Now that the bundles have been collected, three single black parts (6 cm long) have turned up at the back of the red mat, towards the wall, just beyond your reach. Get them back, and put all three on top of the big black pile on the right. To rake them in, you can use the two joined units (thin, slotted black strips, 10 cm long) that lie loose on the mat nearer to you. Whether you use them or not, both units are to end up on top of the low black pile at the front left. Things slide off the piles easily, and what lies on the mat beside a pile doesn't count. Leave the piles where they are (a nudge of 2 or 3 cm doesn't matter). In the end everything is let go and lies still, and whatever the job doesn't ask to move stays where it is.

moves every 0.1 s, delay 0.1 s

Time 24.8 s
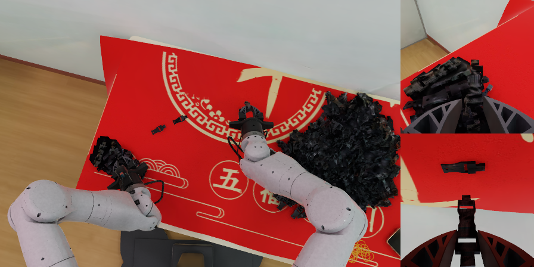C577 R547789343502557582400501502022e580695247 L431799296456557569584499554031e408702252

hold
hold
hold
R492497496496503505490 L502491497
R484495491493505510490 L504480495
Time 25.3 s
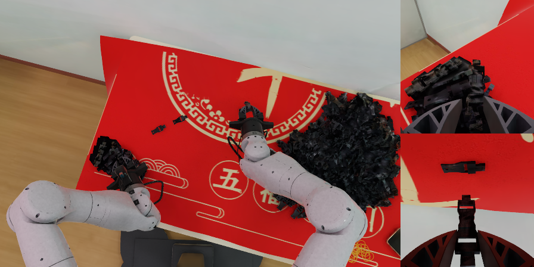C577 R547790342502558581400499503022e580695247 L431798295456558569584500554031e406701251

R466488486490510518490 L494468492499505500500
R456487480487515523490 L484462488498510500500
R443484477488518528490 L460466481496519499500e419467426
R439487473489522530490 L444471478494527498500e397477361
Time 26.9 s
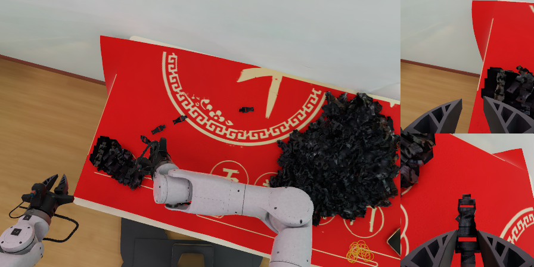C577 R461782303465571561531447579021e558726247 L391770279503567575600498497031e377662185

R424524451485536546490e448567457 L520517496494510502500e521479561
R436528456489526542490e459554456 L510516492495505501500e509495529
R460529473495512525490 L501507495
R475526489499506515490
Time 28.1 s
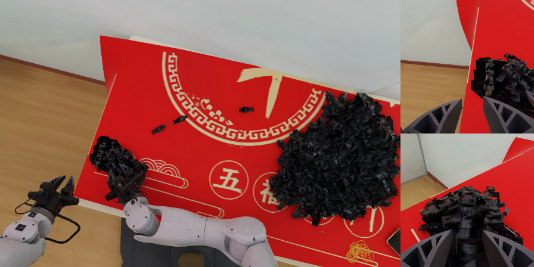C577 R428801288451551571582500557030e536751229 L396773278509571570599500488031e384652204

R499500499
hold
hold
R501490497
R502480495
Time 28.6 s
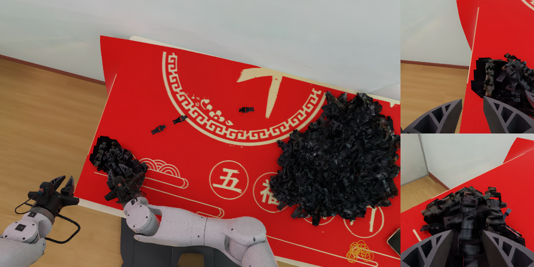C577 R428801287450551571582500557030e537751230 L396773278509571570599500488031e384652204

R510473505497501498500
R519472516493502495500
R530485539487504492540
R536501554483505490540
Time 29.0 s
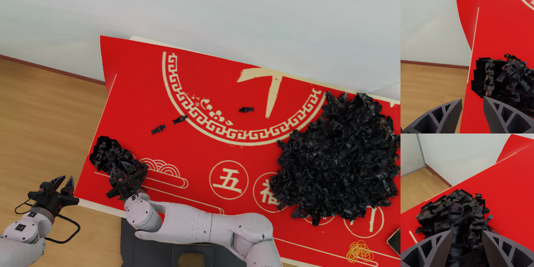C577 R434793290455560566583500556037e540748233 L396773278509571570599500488031e384652204

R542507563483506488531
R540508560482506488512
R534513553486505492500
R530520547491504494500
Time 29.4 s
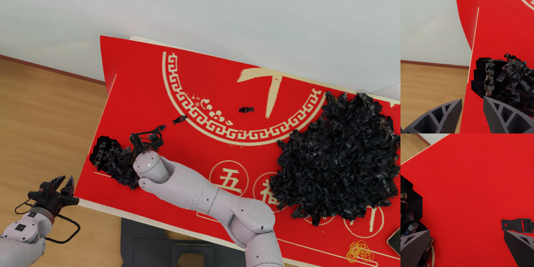C577 R451798313470582549586501550074e537738242 L396773278509571570599500488031e384652204

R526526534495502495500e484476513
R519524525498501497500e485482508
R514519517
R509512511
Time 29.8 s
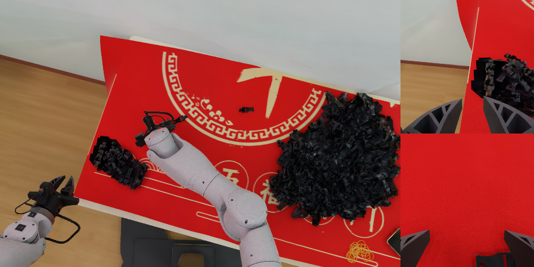C577 R460808326475587544588501548075e532730247 L396773278509571570599500488031e384652204

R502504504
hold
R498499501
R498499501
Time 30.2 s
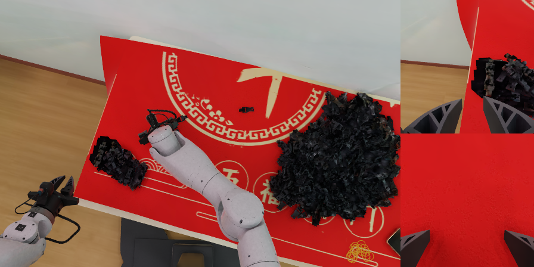C577 R462810327476587544588500548075e530729247 L396773278509571570599500488031e384652204

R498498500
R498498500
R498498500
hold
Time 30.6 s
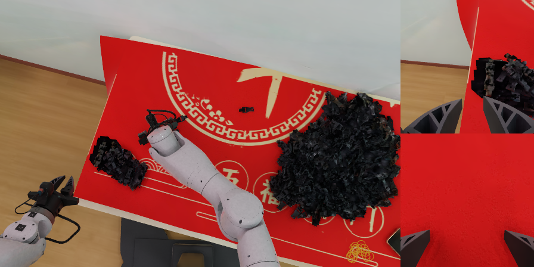C577 R461810327476587544588500548075e531729247 L396773278509571570599500488031e384652204

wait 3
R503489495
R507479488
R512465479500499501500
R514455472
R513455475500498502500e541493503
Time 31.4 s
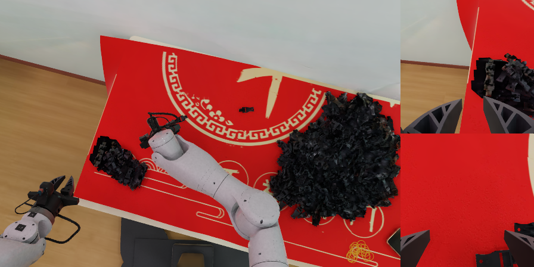C577 R465799321477587544588499548075e542731247 L396773278509571570599500488031e384652204

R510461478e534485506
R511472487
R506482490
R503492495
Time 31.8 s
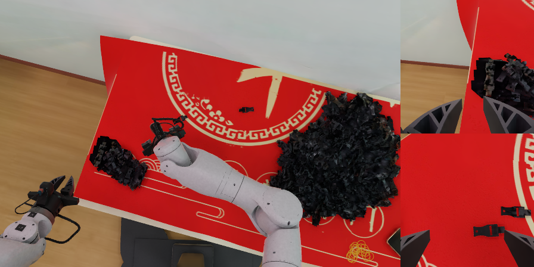C577 R469785313475587544587500549075e554728248 L396773278509571570599500488031e384652204

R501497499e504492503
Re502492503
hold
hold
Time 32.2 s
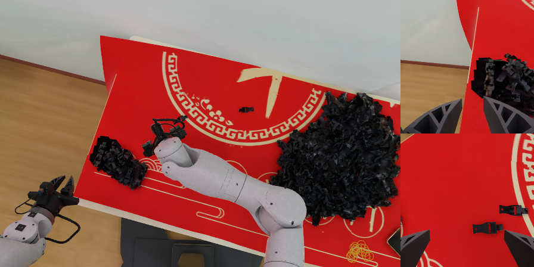C577 R470784312475586544587500549075e555726249 L396773278509571570599500488031e384652204

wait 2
R502511504499499499500
R505521509
R510537514499498499500
R511548516498497499500e493496503
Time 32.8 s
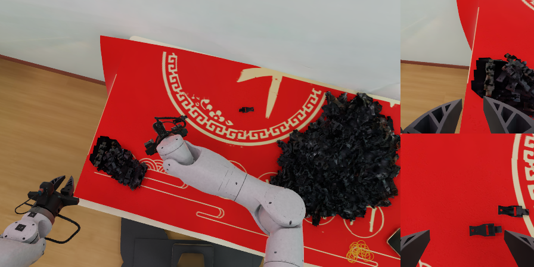C577 R471789315474587543586500551075e555726249 L396773278509571570599500488031e384652204

R514548515498498498500e489495504
R513538517500499497500
R508527511
R504519506499499499500
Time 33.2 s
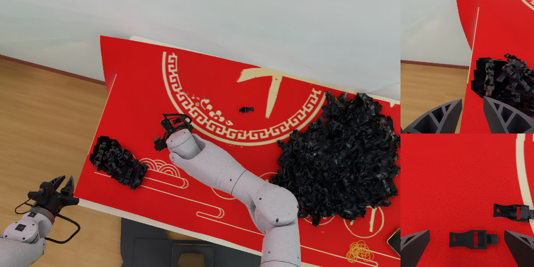C577 R476806321474588540585500553075e551725250 L396773278509571570599500488031e384652204

R501510502
R501504500
hold
hold
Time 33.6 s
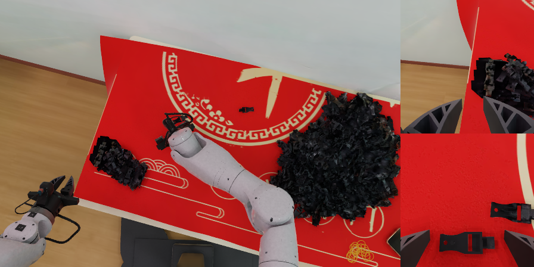C577 R476810322474588539584500554075e549726250 L396773278509571570599500488031e384652204

R499506499500500499495
R499512499500500499495
R499512499500500500495
R501509499
R500507499
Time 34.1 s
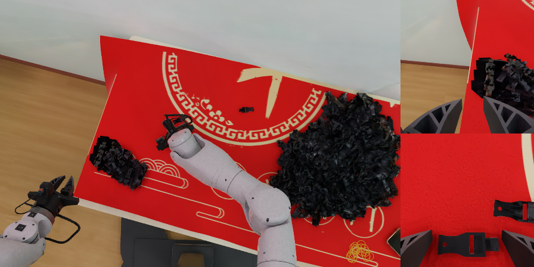C577 R476813323475588540584500554069e548727249 L396773278509571570599500488031e384652204

R500507499
R499505499500500500495
R500504498499500500495
R501504498499500499492
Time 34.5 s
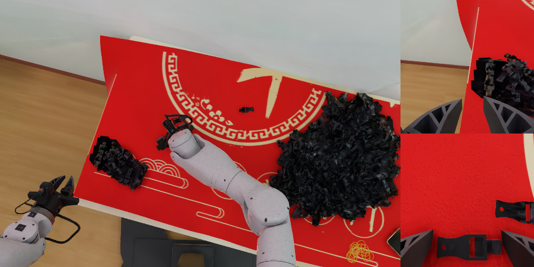C577 R476814323474588540584500554066e547727249 L396773278509571570599500488031e384652204

R502503498499500499492
R502503497499500499492
R502503498499500499492
R502503498499500499492
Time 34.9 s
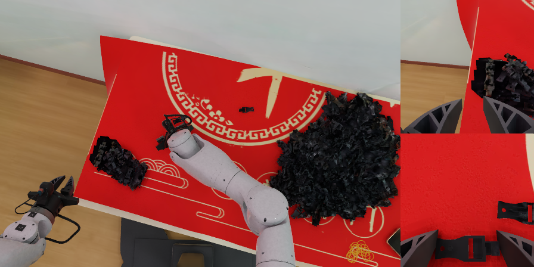C577 R475814323474588540584500554057e547727249 L396773278509571570599500488031e384652204

R503504498500500499495
R503504498500500499495
R503499498499500500506
R503494498
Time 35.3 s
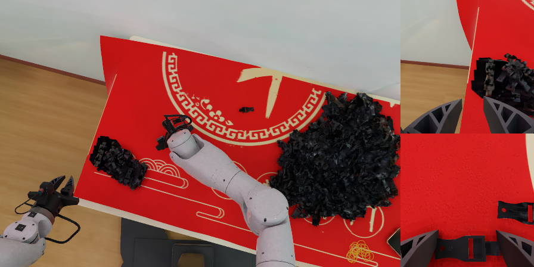C577 R475814322474588540584500554057e547727249 L396773278509571570599500488031e384652204

R503487498
R501481499
R501482499
R502486499e507489504
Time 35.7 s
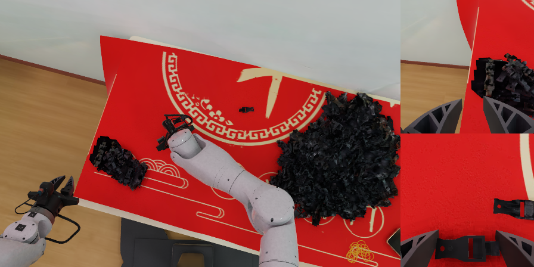C577 R476809321474588539584500554057e550726250 L396773278509571570599500488031e384652204

R501493500e504491504
R502498502
hold
hold
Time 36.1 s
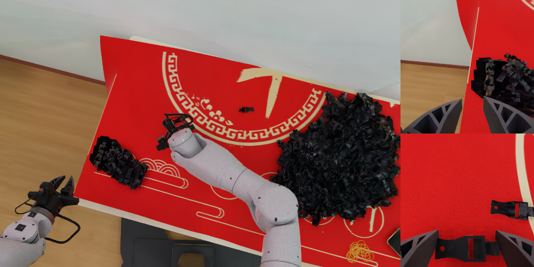C577 R477807321474588539584501554057e553723250 L396773278509571570599500488031e384652204

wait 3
R509493499500502500500
R518487498500503500500
R534477498500506500500
R545471497500509500500
R556471496501512500500
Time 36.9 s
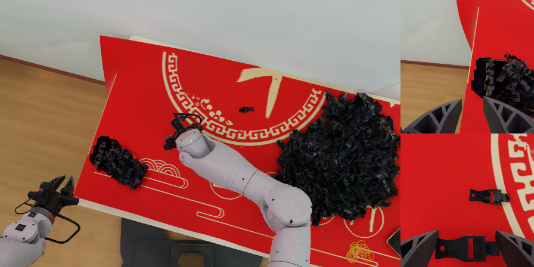C577 R487801320478589541588500548057e562722249 L396773278509571570599500488031e384652204

R563474494501513500500
R568482493500515501500e550485479
R570489494500516501500e546486476
R573495493500515499500
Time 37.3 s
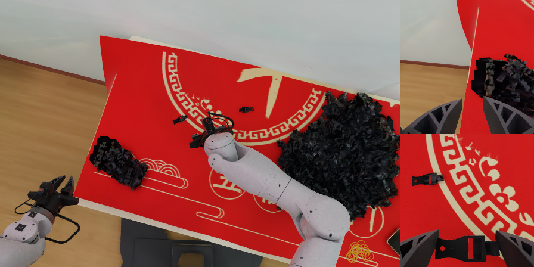C577 R513792317486588545596501529057e582717241 L396773278509571570599500488031e384652204

R572498492500516500500
R571499492500517500500
R572499492500516500500
R571498492500516500500
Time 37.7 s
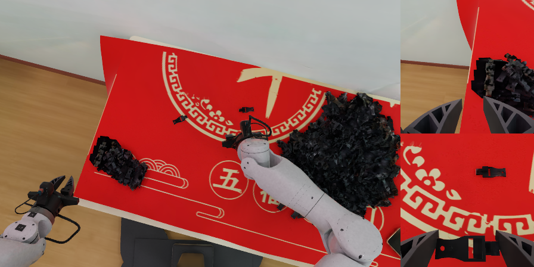C577 R542790314497588547600500506057e596714230 L396773278509571570599500488031e384652204

R572499492500517500500
R572499492500516500500
R572499492500516500500
R571499493500516499500
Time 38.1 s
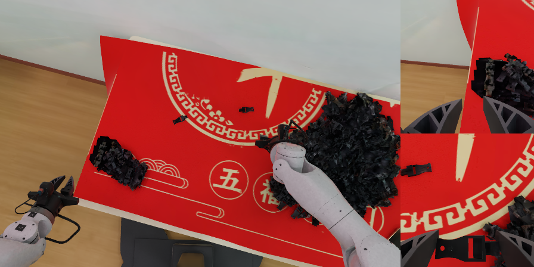C577 R572790311508588546599500483057e606710218 L396773278509571570599500488031e384652204

R569500493500515500500
R560505493500511500500
R553511494500508499500
R543517494499504500500
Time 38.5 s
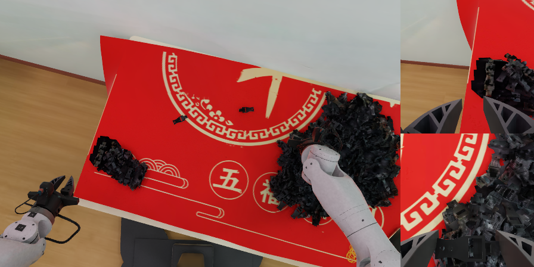C577 R597791309516588545594501466057e610707210 L396773278509571570599500488031e384652204

R540521493
R531519494
R522516495
R511512497
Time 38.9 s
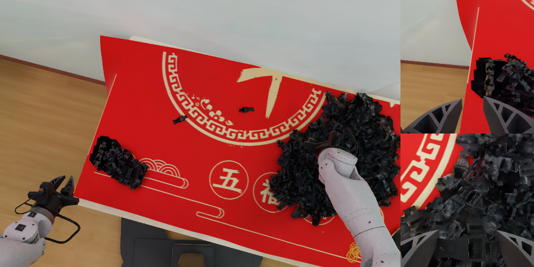C577 R611798307517588544593501463057e610707208 L396773278509571570599500488031e384652204

R504511498
R499507499500500500514
R499504499500500500510
hold
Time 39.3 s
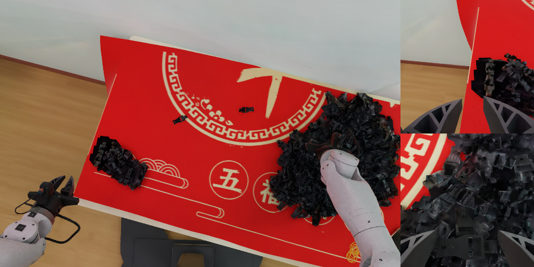C577 R614801307517588544593500463064e610708209 L396773278509571570599500488031e384652204

hold
hold
hold
hold
hold
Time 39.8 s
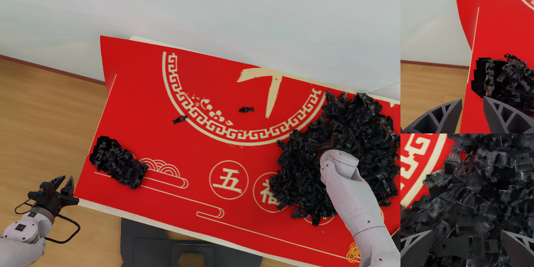C577 R613801307517588544593500463067e610708208 L396773278509571570599500488031e384652204

hold
R499490497
R498479495
R485471498500497500500
R471470502501494500500
R448483511501489500508
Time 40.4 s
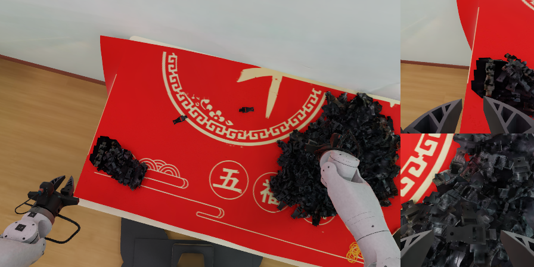C577 R609794305516589543594499466067e611706207 L396773278509571570599500488031e384652204

R436496516501486500508
R426503519500483501505
R428504518500484500500
R428504519500484500500
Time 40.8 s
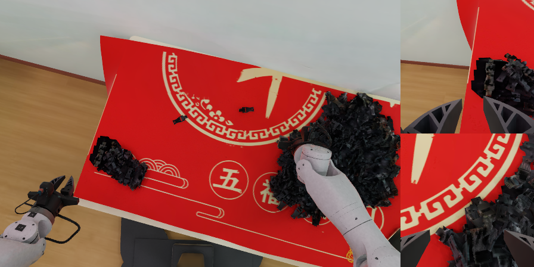C577 R584792311507588546599500485074e608708214 L396773278509571570599500488031e384652204

R427504518500484501500
R429504519500484501500
R429504519500484500500
R429503519500484500500
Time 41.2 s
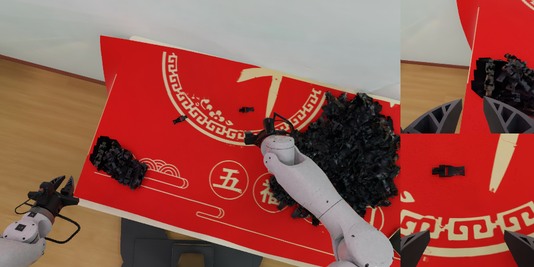C577 R554795319496588547600500508074e598713227 L396773278509571570599500488031e384652204

R428503518500484500500
R430504518500485500500
R429505518500485500500
R431509518500488500500
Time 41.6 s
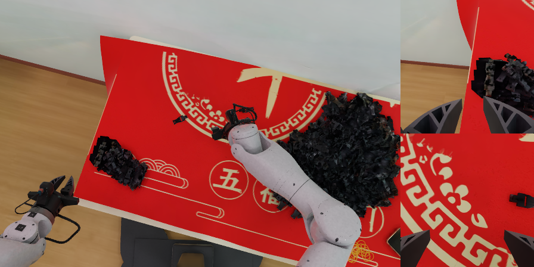C577 R525797326485588544595500531074e582717241 L396773278509571570599500488031e384652204

R431514517500491500500
R437519515500494499500
R443522513e437505514
R455521509
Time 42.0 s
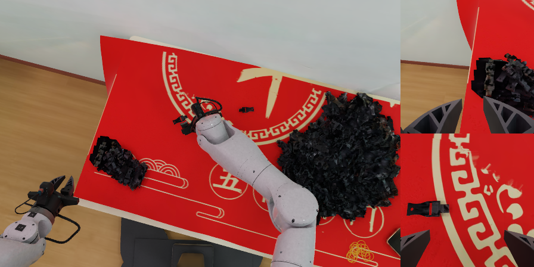C577 R498803334480588542591500542074e560720250 L396773278509571570599500488031e384652204

R465516508
R478511507
R486508503
R494504502
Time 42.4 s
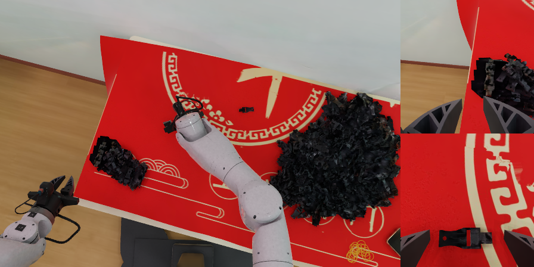C577 R484809336480588542591500542074e542722252 L396773278509571570599500488031e384652204

hold
hold
hold
hold
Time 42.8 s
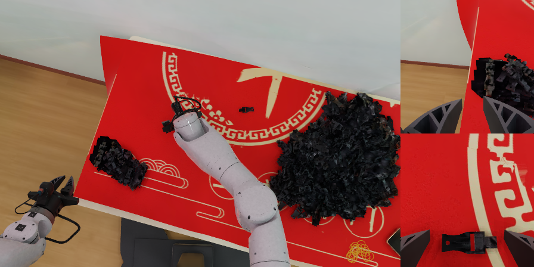C577 R483810337481589542591500542074e539722252 L396773278509571570599500488031e384652204

R501505500500499500495
R501511500500499500495
R502511500
R500507500
R500505501
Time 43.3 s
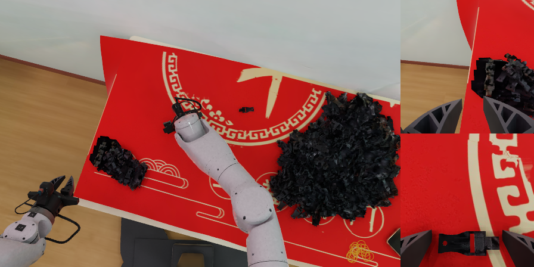C577 R484813337480589542590500543070e537723251 L396773278509571570599500488031e384652204

R500506500
R501504500500500500495
R501504498500500500495
R502503498500500500492
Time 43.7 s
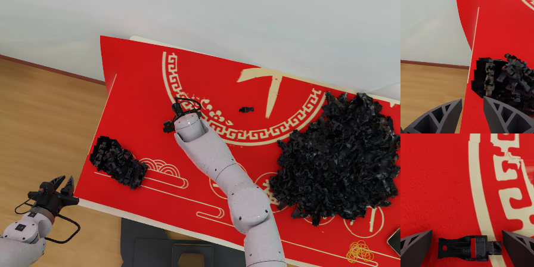C577 R483814338479588543590500543067e535724251 L396773278509571570599500488031e384652204

R502503497499500500492
R503503498499500499492
R503503498499500499492
R503503498499500499492
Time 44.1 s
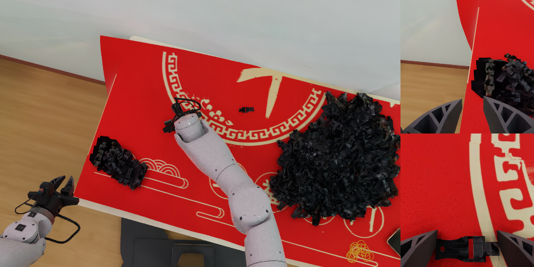C577 R483814338479588543590500543058e535724251 L396773278509571570599500488031e384652204

R503503498499500499492
R503503498499500499495
R503503497499500499495
R503499497499500499506
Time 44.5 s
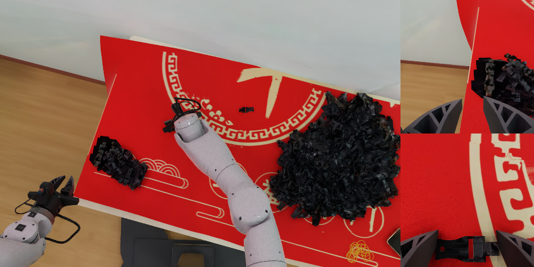C577 R483814338479588543590500543057e535724251 L396773278509571570599500488031e384652204

R503494497
R503487498
R502480499
R501481499
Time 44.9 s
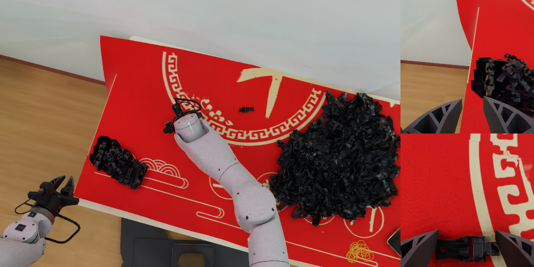C577 R484811336480589542590499543057e539723251 L396773278509571570599500488031e384652204

R501485499
R501492500
R501496501
R501498501
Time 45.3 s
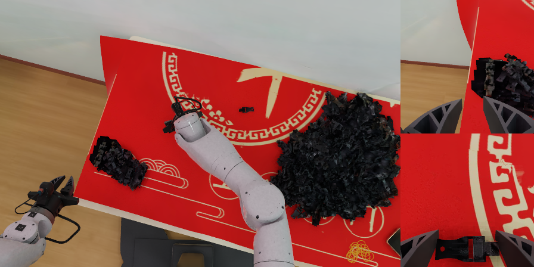C577 R484807335480588542590500543057e543721252 L396773278509571570599500488031e384652204

R501498501
R501498501
R501498501
R501498501
R501498501
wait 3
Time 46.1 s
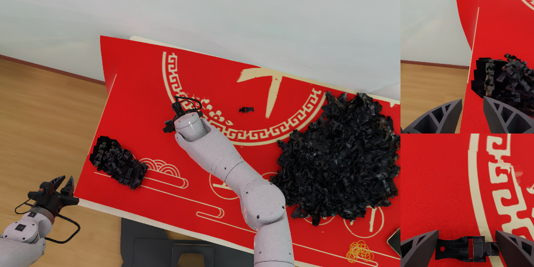C577 R484807336480588542590500543057e545721252 L396773278509571570599500488031e384652204

hold
R508494498500502500500
R516487496500503500500
R531478493500505501500
R541472490500507501500
R554473487501510500500
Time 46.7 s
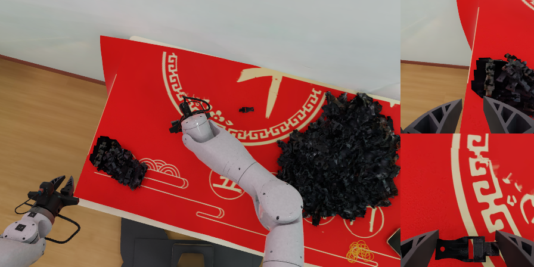C577 R493800333483589543593500537057e556719251 L396773278509571570599500488031e384652204

R559475484501511500500
R564484482500513501500
R565491482500514501500
R566497481500514500500e545491473
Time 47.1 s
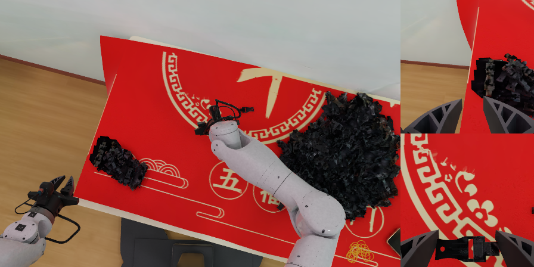C577 R518791327491588546598500520057e579716244 L396773278509571570599500488031e384652204

R567499481500514500500e541490471
R569501480499513499500
R568501480499514500500
R567500481500515500500
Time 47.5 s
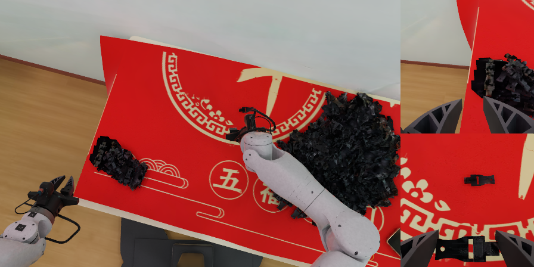C577 R546790319500588547600500500057e595713231 L396773278509571570599500488031e384652204

R568500481500514500500
R568500481500514500500
R569499481500515500500
R565501481500514500500
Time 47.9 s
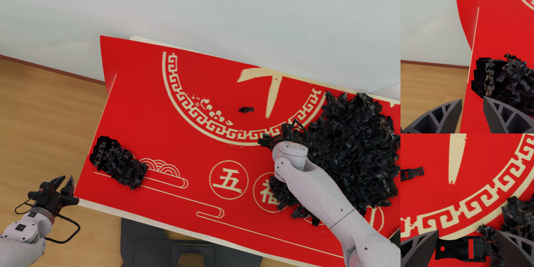C577 R574790311509588546598500480057e606709218 L396773278509571570599500488031e384652204

R563502482500513500500
R555508484499509500500
R549512486500506499500
R541518487500503499500
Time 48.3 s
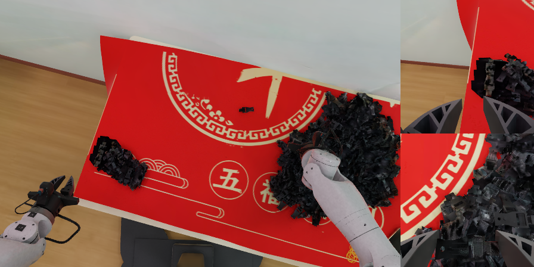C577 R597791305516588545594501465057e611705207 L396773278509571570599500488031e384652204

R537522487
R528519490
R520515493
R509512496
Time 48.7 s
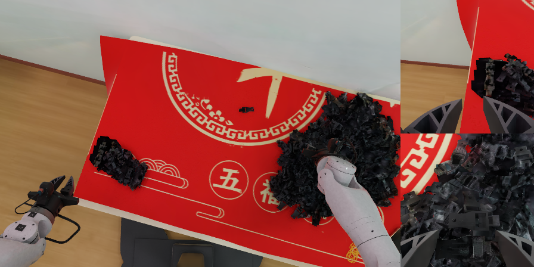C577 R610797301517588544593501464057e612705204 L396773278509571570599500488031e384652204

R504512497
R500508498499500500514
R500505499499500500510
R500503499
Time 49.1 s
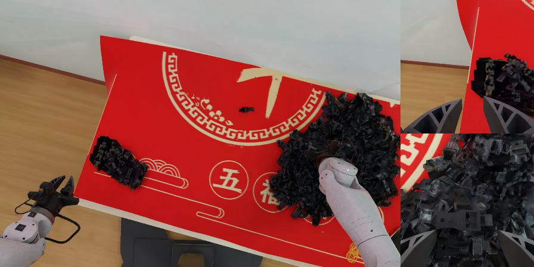C577 R612800301517588544593500463064e612706204 L396773278509571570599500488031e384652204

R499502499
R499502499
R499502499
R499502499
R499502499
R499502499
R499502499
R499502499
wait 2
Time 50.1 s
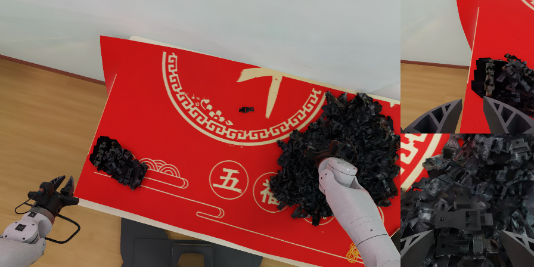C577 R612801300517588544593500463067e612706204 L396773278509571570599500488031e384652204

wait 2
R499490498
R499481495
R490472503501498500500
R480469509501495500500
